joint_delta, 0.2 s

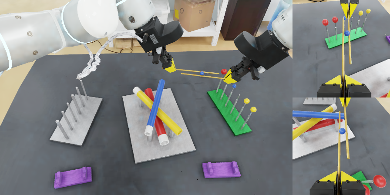R joints 24 -27 -14 110 -15 47 -57, 640 -240 147, 10 49 -86, 98 -20 -1, 3. L joints -4 -65 -11 62 27 24 74, 689 -63 154, -10 -50 -86, -98 19 0, 4. Camera 183 23 592, 66 -1 -75, -2 -100 -1

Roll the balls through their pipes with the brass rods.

R496515497509498497495497 L495493500505501504492496
